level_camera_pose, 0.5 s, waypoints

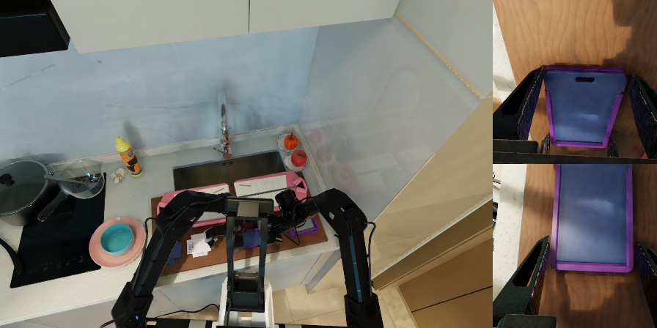R 59 1040 400, -74 66 -14, -20 -1 98, 66. L -30 1038 381, -3 100 -1, -21 0 98, 67. Camera 1071, 1 82 57, 100 -1 0
R515760350426566486480499598066 L493759345497600499479500598067

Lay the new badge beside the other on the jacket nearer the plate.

R515760350427566486480499598086 L494759345499600500479500598050
